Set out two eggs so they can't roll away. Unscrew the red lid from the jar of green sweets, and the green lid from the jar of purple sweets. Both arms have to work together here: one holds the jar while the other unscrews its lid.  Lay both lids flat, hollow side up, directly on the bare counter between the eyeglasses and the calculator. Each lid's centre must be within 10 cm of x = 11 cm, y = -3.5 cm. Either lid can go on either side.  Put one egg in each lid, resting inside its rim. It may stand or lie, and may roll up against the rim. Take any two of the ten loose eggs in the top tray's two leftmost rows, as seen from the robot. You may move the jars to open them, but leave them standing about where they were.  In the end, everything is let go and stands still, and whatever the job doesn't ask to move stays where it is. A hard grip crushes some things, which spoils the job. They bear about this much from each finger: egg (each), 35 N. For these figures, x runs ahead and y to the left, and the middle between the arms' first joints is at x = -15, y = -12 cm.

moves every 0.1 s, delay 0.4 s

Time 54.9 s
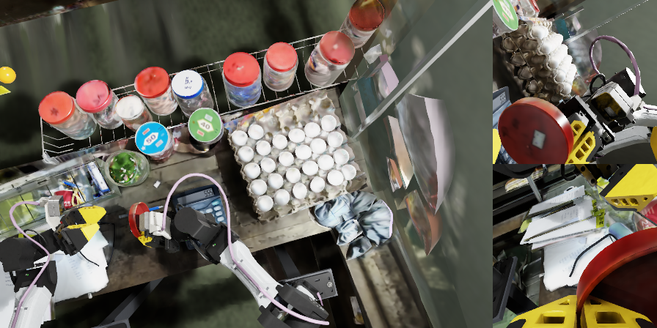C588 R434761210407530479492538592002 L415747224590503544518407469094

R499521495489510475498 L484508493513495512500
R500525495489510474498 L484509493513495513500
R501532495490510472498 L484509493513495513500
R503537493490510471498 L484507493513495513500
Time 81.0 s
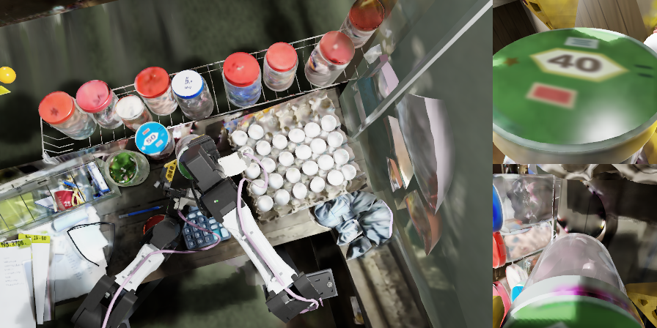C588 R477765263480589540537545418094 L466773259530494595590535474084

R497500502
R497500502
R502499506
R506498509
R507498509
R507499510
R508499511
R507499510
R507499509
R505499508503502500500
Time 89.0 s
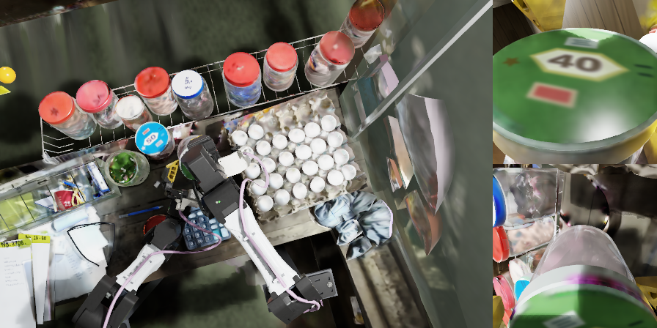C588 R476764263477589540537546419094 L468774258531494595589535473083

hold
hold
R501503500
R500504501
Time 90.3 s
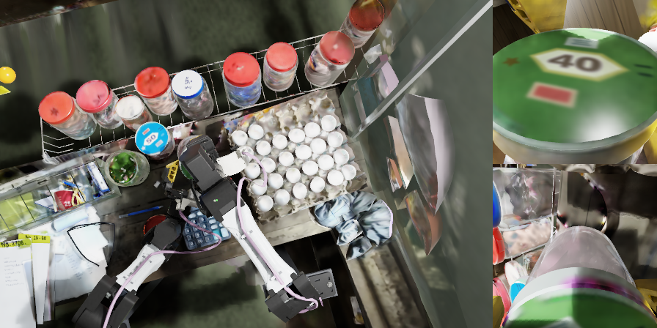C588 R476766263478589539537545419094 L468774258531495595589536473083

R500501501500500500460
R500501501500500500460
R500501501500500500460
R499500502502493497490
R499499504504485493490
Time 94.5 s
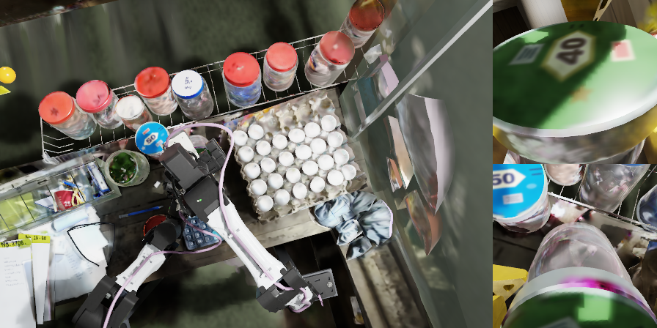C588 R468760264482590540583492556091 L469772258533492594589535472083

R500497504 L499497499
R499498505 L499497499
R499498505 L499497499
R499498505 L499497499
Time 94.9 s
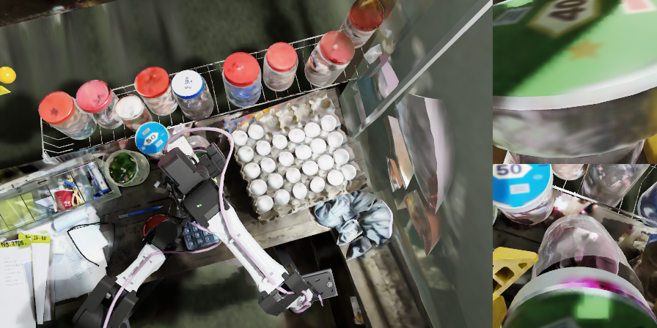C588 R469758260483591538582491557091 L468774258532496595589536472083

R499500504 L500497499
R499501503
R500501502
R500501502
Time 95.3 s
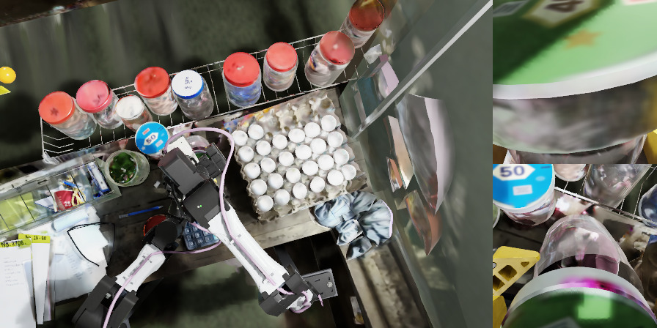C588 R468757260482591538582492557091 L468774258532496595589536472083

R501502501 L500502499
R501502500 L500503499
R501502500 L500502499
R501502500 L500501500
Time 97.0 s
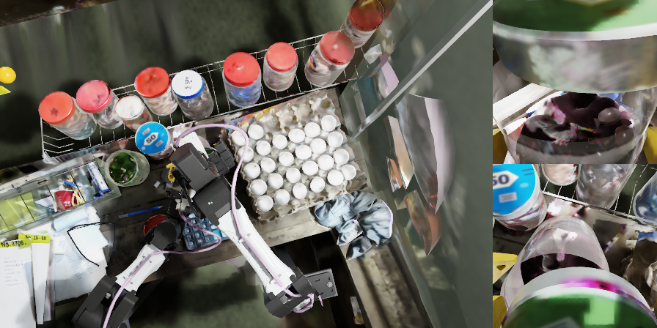C588 R474755263479589540586498551091 L468773258532494595589535472083

R522477504498516523490 L501499509495499497490
R516482499498513525490 L503496518489499494490
R511484497498511526490 L503491526485499491490
R504488494498508528490 L504490533481499488490
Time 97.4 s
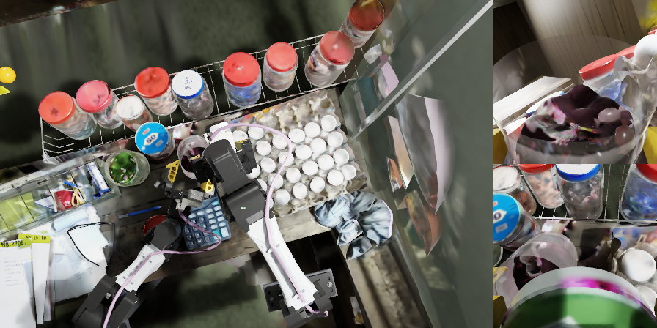C588 R486745266470584545593515534091 L468773258532494595589535472083

R499488493499507529490 L504491535478499487490
R497489493500506530490 L506501535478499487490
R497487493500505530490 L507512532477500488490
R497485495501505530490 L509529526479501491490
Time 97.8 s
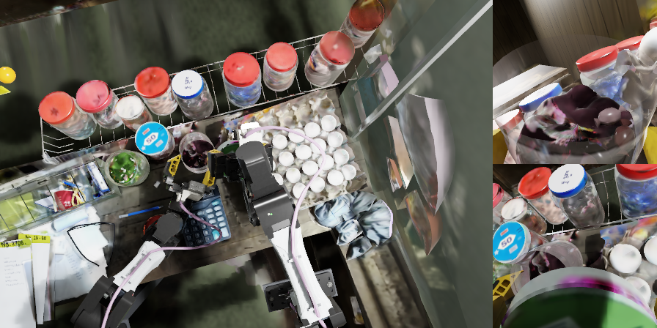C588 R494741267460577549592536518091 L468774263530503595591529470083

R497484496502504527490 L510546521481501494490
R495485497502503523490 L508559515483501498490
R495485498502502520490 L507563509484501500490
R495487499502501517490 L505552506488501500490
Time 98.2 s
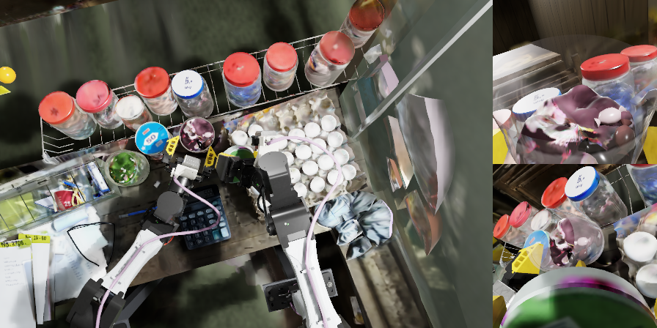C588 R497740263444565552578561508091 L469766276529512595595510470083

R497489499502501514490 L504535506493501499490
R497491498502501512490 L504522507497500497490
R497491498502500511490 L504516507498500497490
R498492498502500509490 L504514507498500497490
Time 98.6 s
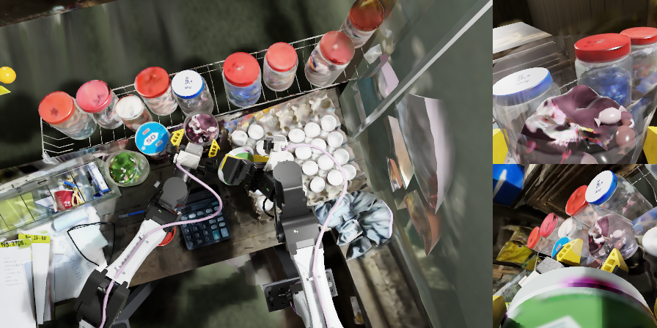C588 R498738262436555554567574505091 L470779279530524593595506468083

R498493499502500508490 L503516506
R498494498502500507490 L503517505
R498494498501500507490 L503519505
R499494498501500506490 L503518505
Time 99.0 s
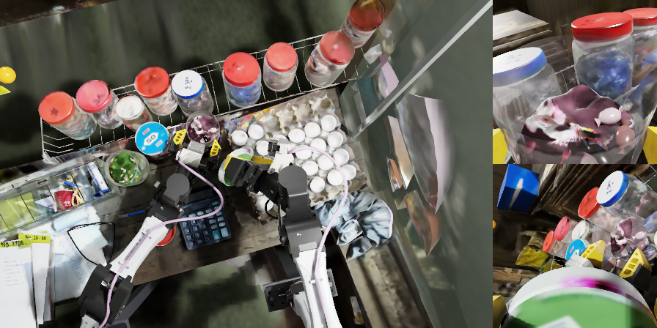C588 R498737262432548556559580503091 L471784280530527592595505468083

R498495499501500505490 L503514505
R498496499501500504490 L503509505
R498497499501499503490 L503506505
R498497499 L503505505
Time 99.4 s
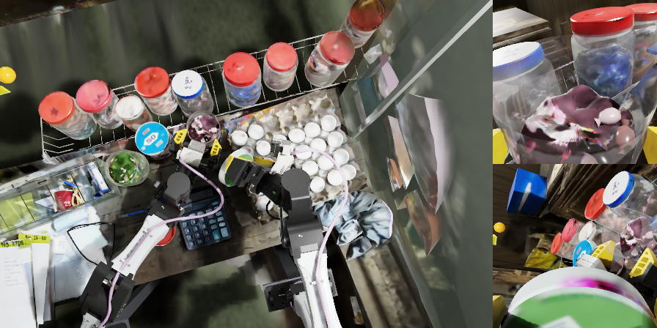C588 R498737261430544556555583503091 L471787280530528591594504468083

R498498499 L502506503
R499498499 L500506501
L500504500
hold
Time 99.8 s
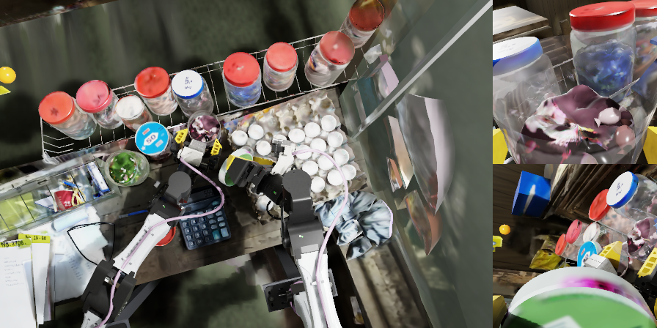C588 R498736261429542557553585503091 L471788281530528591595504468083

hold
hold
hold
R497502498500499501490 L500499499502500500514
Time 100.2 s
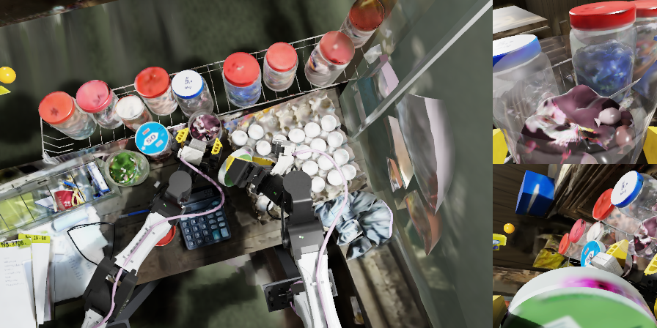C588 R498735261428541557552586504091 L472790281530527591595502468083

R495502496500498503490 L500497499503500499513
R488503491499495507490 L500487496507500497512
R482502488499493510490 L499486490506500498500
R477501485499491512490 L496485481503501500500
R474499484499489513490 L493482473500502502500
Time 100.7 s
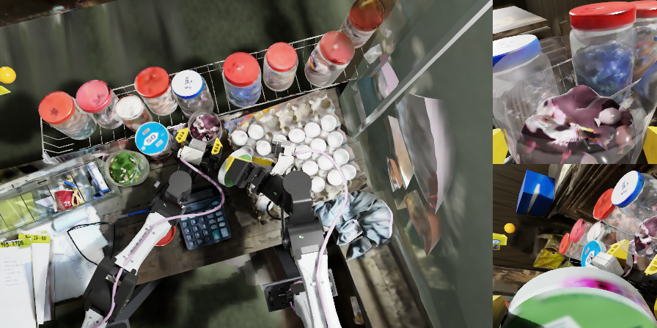C588 R497735261428540556551586504091 L472788282531525592595502468088

R475496485500489512490 L493475474499502502500
R475495486500488512490 L491470469499506501500
R475496485500488512490 L489477463498510502500
R476497485500488511490 L488491459495512503500
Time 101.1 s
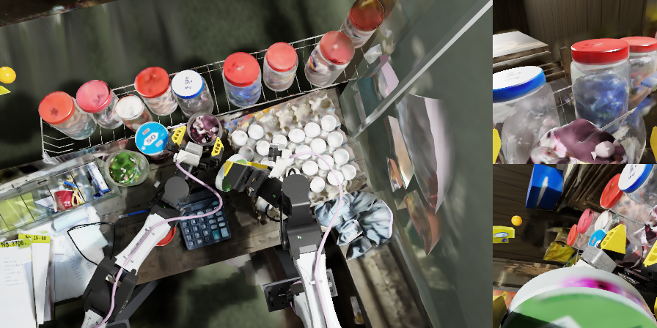C588 R494739258422536552544590503091 L471782281532513594595499468094

R476499485499488511490 L485500458495515503500
R476500486498487510490 L483504457495517503500
R476502486497487510490 L482506454495519503500
R476505487497486509490 L484504452496520503500
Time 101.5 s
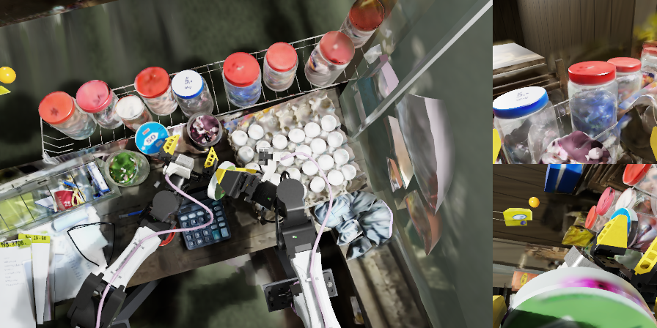C588 R488739253414527543532594506091 L468769272537507593593498463094

R477506486496486508490 L486501450497520502500
R477505486496486507490 L487502448497521502500
R482503490497490505490 L493505459496516503500
R482504489497490505490 L492507459496516503500
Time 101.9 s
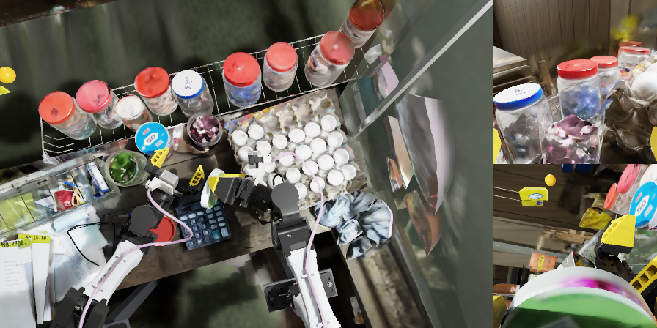C588 R483738249407518533522597508091 L461766262549507587587496451094

R482506489497489505490 L490509456496517504500
R479509488496487505490 L485511449495519504500
R483509490496489504490 L489511459495515504500
R483508491496489503490 L490509458495515503500
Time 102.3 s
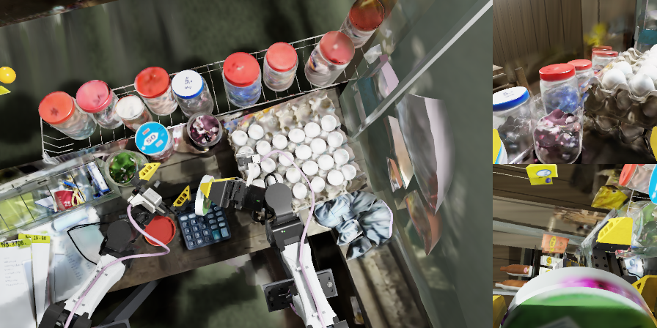C588 R478739245403512522514599507091 L456761251562502578578496438094

R482507491496488503490 L490511454495516503500
R478509490496487503490 L485513448494518504500
R482507493497489503490 L489513458494514504500
R479504494497488503490 L492509457495517503500
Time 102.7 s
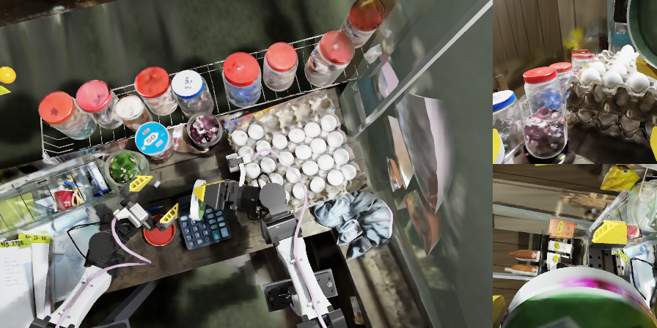C588 R473740242401508511509599506091 L451758241572500569569497428094

R477504494497486504490 L494509453495520503500
R477503495498487503490 L493513457493518504500
R475503495498488503490 L504506464493520504500
R475500496499490503490 L513503471493522504500
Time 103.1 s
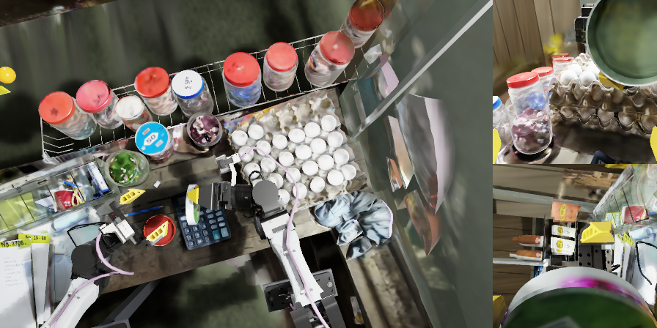C588 R469743239400505500505600502091 L446754230581498559559499419094

R478499498500492503490 L514508479491519504500
R482500499500495501490 L514508485490517504500
R486499500 L513511488489515504500
R486499501 L513513491488513504500
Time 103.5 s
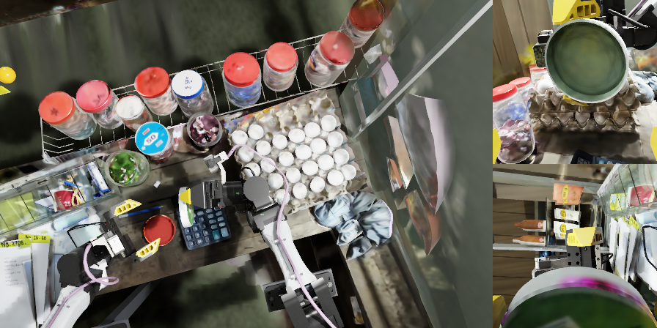C588 R463745237401502488503600499091 L444750222589496545545504411094

R486501501 L512517492487511504500
R487503503 L511522493486509504500
R488504504 L509525494485508504500
R488504505 L509524495485507504500
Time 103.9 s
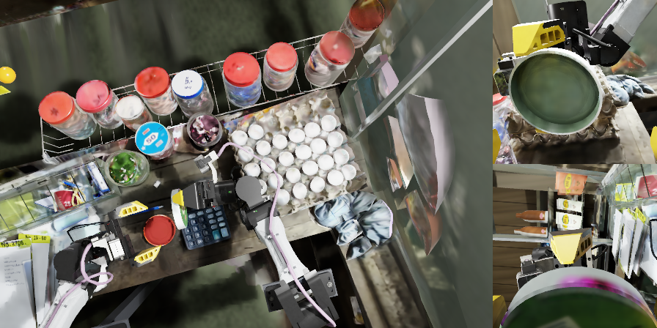C588 R459744236401501483501600500091 L448742220596495529529510405094

R488504505 L509522495486507504500
R487504505 L510520495486508504500
R489504505 L508522495486506504500
R490504505 L506525495486504504500
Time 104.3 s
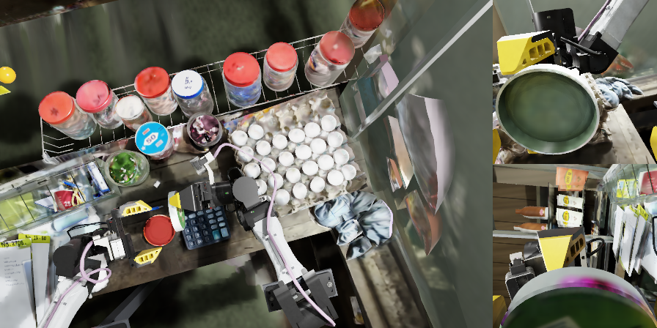C588 R458744235402501481501600500091 L450741219597495523523510403094

R491503506 L505527495486503504500
R492503506 L504527496486502503500
R492503506 L504526496486502503500
R493503504 L504526496486502503500
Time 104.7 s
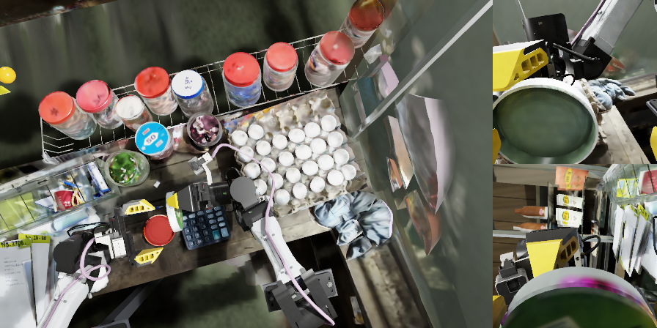C588 R457744234402501481501600500091 L451739220598496518518511402094

R496503502 L503523496487501503500
R498502501 L502521497488501503500
L500518498490500502500
L500512499493500502500
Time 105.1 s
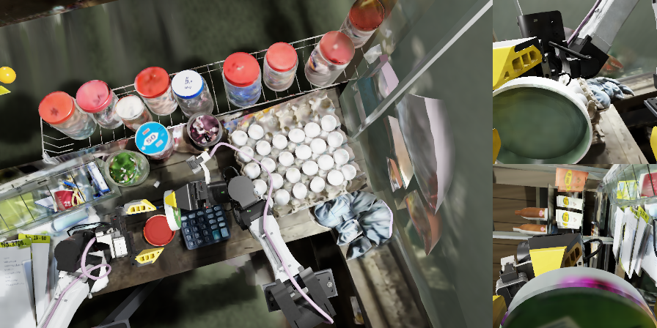C588 R455745235402501482501600500091 L452740219599496517517509402094

L500507499496500501500
L500503500
hold
hold
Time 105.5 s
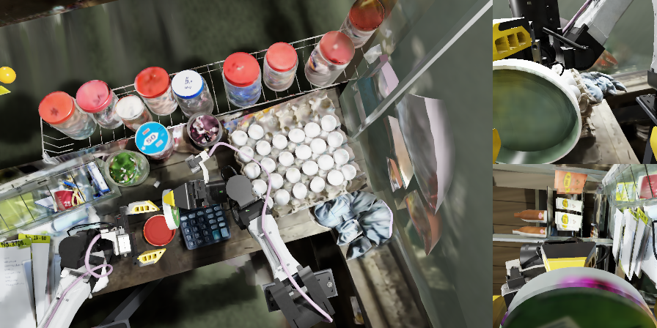C588 R455745236402501482501600499091 L452745219599499516516501401094

hold
L506499501
L511499501
L515499503
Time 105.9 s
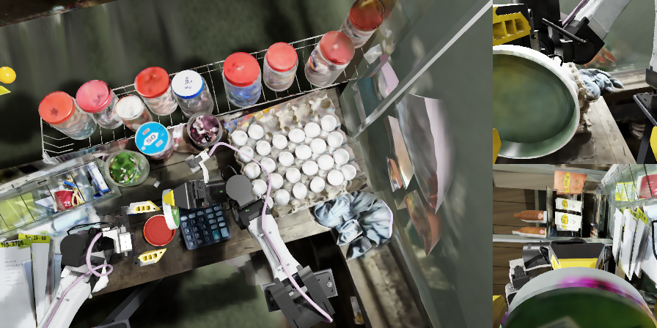C588 R455745236402501483501600499091 L452746218599501516516498401094

L515497505
L513495508
L510492509503497499500
L509490509503497499500
L508490509503497499500
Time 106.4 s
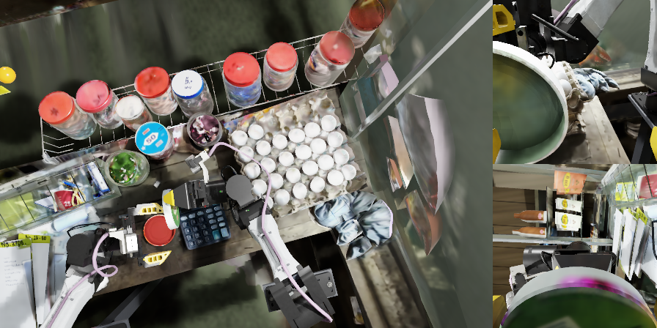C588 R455745236402501483501600499091 L456748217599501513513497401094

L509490509503498499500
L508491509503498499500
L505491508502498499500
L504491507502498499500
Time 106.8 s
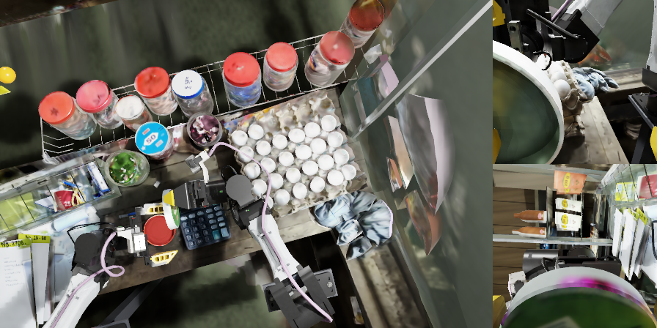C588 R455745236402501483501600499091 L460749217599502513514496401094

L504491506502498499500
L504491506502498499500
L504491506502498499500
L504491506502498499500
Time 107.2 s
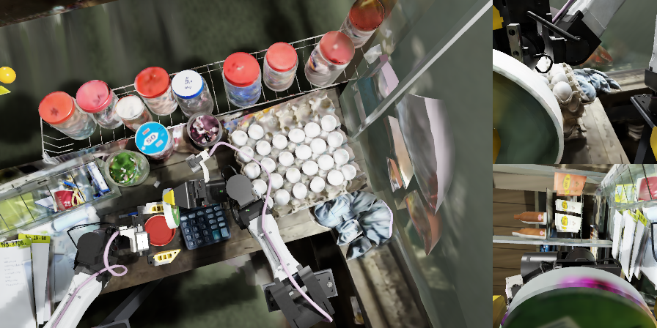C588 R455745236401501483501600499091 L461748218599502514514497401094

L504492506503498499500
R499500498 L503492504503499499500
R498501496 L502493503
R498502495 L502494502
R498502495 L502494502
R498502495 L502494501
R498502494 L497494500
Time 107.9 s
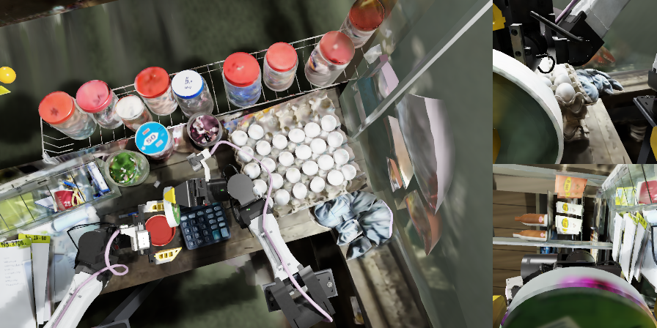C588 R455745237401501484501600499091 L462748219599502515515497401094

R498502494 L493494500
R498502494 L490493499
R498502494 L489493499
R498502494 L489494497
R499502496 L489494497
R501502498 L491494495
R502502500 L492494495
R502502501 L494494495
R502502502 L494494495
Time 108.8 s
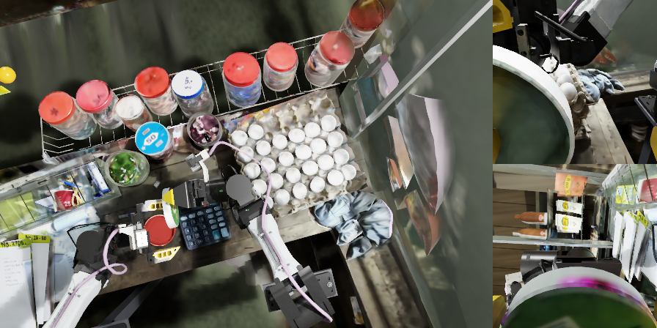C588 R454745236401501483501600500091 L461748220599502516516497401094

R502502502 L496494496
R502502502 L497494496
R502502502 L498494496
R501501503 L498493497
